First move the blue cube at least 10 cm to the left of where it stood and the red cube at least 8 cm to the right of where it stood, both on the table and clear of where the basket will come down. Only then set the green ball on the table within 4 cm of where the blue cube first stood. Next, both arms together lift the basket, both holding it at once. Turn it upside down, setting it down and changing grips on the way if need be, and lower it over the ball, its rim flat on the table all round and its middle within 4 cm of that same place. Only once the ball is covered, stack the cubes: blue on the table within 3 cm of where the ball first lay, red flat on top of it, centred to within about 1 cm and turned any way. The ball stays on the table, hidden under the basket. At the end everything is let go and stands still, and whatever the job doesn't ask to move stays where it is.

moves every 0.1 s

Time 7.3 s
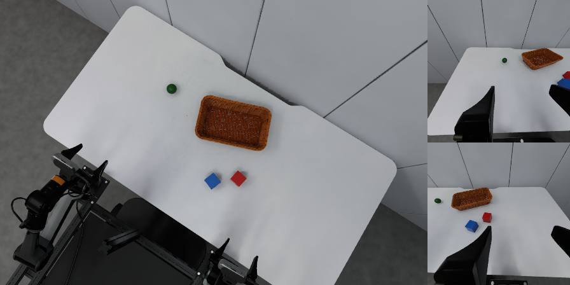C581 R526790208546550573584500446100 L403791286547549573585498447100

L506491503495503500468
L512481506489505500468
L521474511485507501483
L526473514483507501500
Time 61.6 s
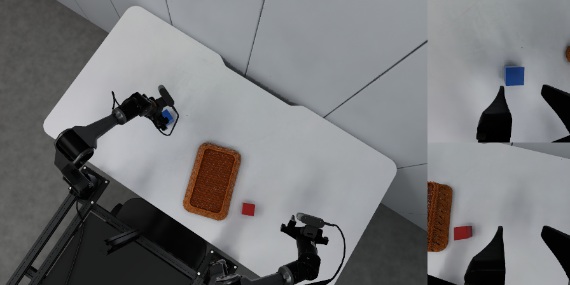C581 R582812229517586549596497471065 L452833330515598511557501418070

L499512499
L498513498
L498510497
L498510498
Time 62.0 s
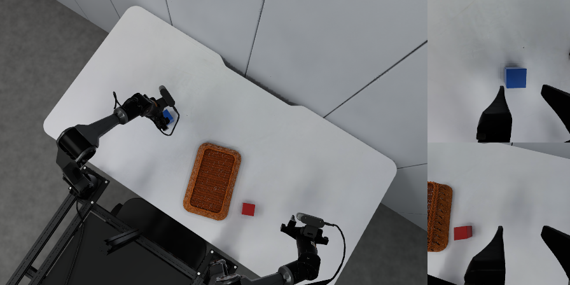C581 R582812229517586549596497471065 L452836330515598511558500418070

L498510498
L498511498
L498509497
L497506497
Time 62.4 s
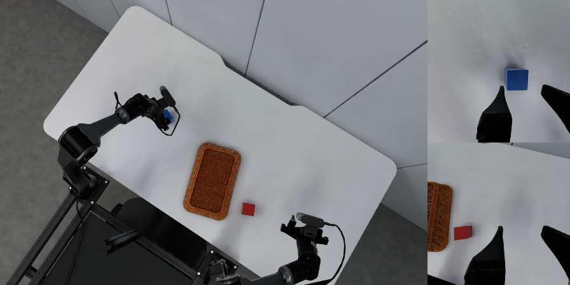C581 R582812229517586549596497471065 L452838331515598511558500418070

L497504497
L497504496
L497504496
L497503496
L498503497
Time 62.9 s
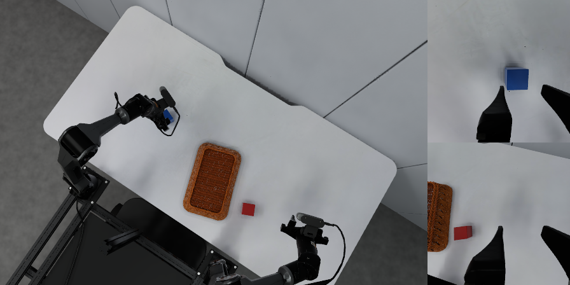C581 R582812229517586549596497471065 L452839330515598511558500418070

L498502498
L499501499
hold
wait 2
L501510501
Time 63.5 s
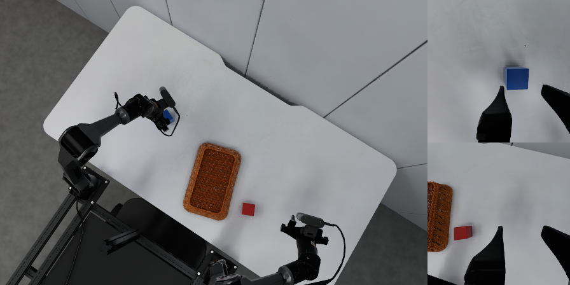C581 R582812229517586549596497471065 L452839330514598510558500419069

L503521502
L505531504
L507536505
L507532505
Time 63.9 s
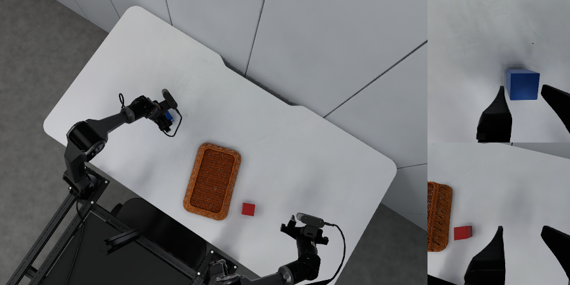C581 R582812229517586549596497471065 L452848331513599509559499419069

L506528505
L505516504502501499460
L503506502502502499460
L502500502501502499460
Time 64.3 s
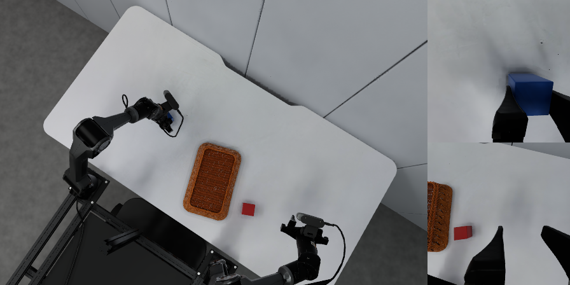C581 R582812229517586549596497471065 L453855332514599509560499420048

L502500501501502500460
L502500501501501500460
L502500501501501500460
L502488502
L501476502
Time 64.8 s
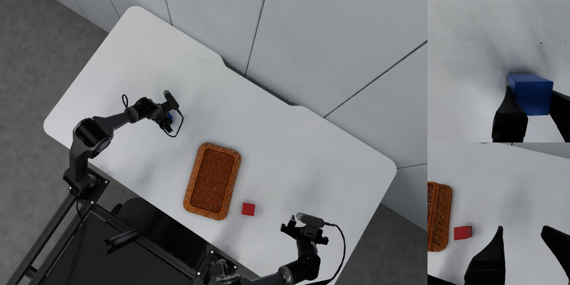C581 R582812229517586549596497471065 L453854332514599509559499419048

L502467510
L504460520
L506467531
L504477537
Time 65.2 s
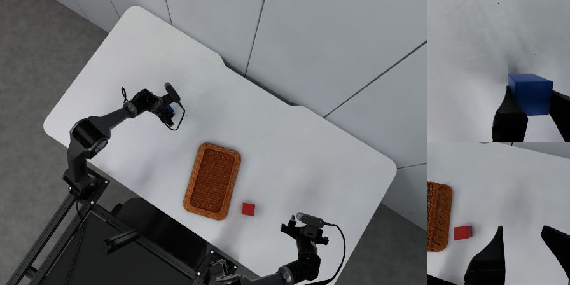C581 R582812229517586549596497471065 L456845338515598510559499419048

L503486537
L502493535501501501490
L502494531
L503494529
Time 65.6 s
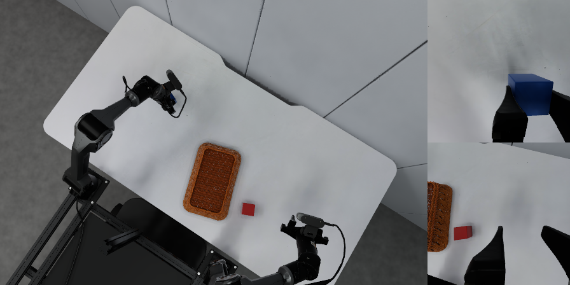C581 R582812229517586549596497471065 L457844350514598511559500419048

L503493527
L502493526
L502495523
L501496521
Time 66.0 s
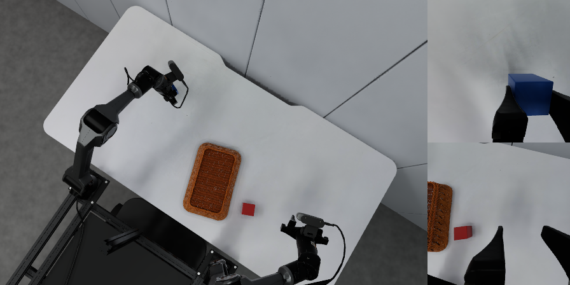C581 R582812229517586549596497471065 L459843359514598511559501419048

L501499518
L501501515
L501500510
L501501506
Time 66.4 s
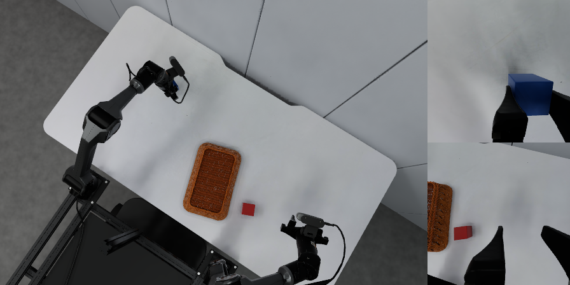C581 R582812229517586549596497471065 L459845363513599510559501419048

L500502504
L500502504
L500500504
L501500504
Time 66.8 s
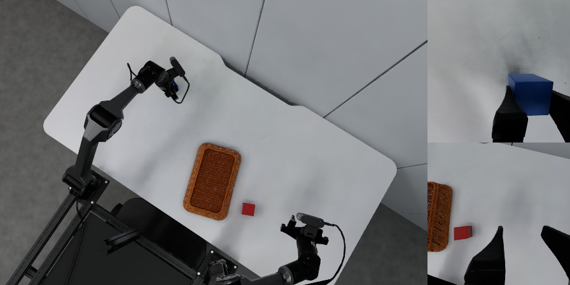C581 R582812229517586549596497471065 L459848363513599509558500419048

L501500504
L502501504
L502499504
L502497504
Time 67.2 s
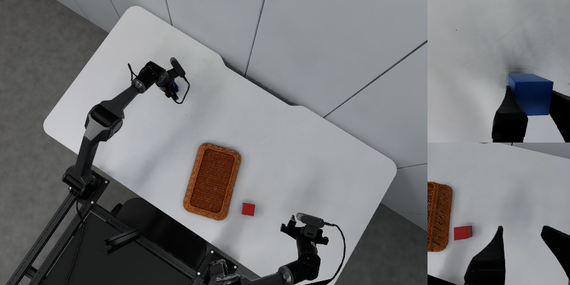C581 R582812229517586549596497471065 L459850363512599509558500419048

L501495504
L501495504
L501495503
L501495503
L501496503
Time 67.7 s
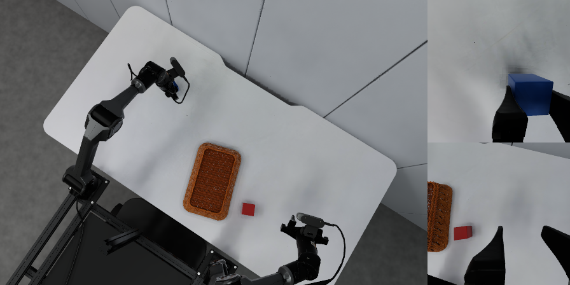C581 R582812229517586549596497471065 L459850363513599509558500419048

L501496502
L501497501
L501497501
L501498501
hold
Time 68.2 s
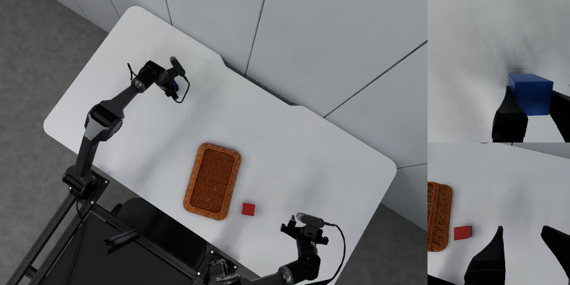C581 R582812229517586549596497471065 L459849364513599510558500419048

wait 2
L499507499
L499514499
L498518498
L497521497
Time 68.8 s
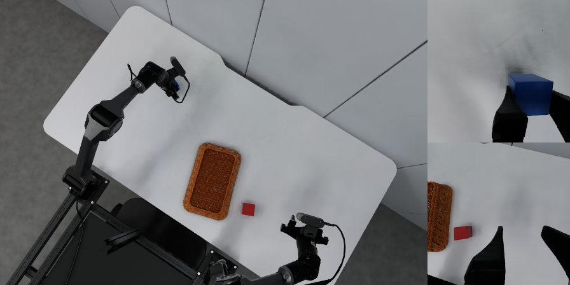C581 R582812229517586549596497471065 L460850365515598511558501419048

L497519496
L497515497
L497511497499500501521
L497509497499500501521
